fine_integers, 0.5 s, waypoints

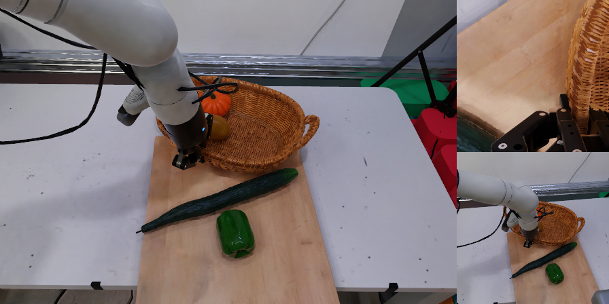R 522 71 77, 29 2 -96, 95 5 30, 15. Camera 149 -203 627, 57 31 -76, 49 -87 1
52174,7108,7673,20122,21181,3250,1519

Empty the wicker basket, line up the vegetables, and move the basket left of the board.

52056,7206,8399,20107,21156,3356,0
